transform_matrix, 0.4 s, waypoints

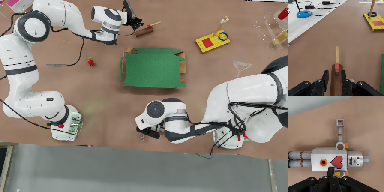R -23 -28 113, 0 -1 -100, 27 96 -1, 0. L 647 74 129, 35 -73 -59, -90 -43 1, 29. Camera -145 23 1114, 26 0 -96, 5 -100 1
right matrix: -0.963 0.268 -0.004 -0.023 0.268 0.963 -0.013 -0.028 0.001 -0.014 -1.000 0.113; gripper: 0.000
left matrix: 0.257 -0.902 0.346 0.647 -0.526 -0.431 -0.733 0.074 0.810 0.006 -0.586 0.129; gripper: 0.029

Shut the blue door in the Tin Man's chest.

right matrix: -0.960 0.281 0.001 -0.032 0.281 0.960 -0.001 -0.016 -0.001 -0.001 -1.000 0.097
left matrix: 0.261 -0.899 0.351 0.647 -0.523 -0.437 -0.732 0.074 0.812 0.008 -0.584 0.129; gripper: 0.030
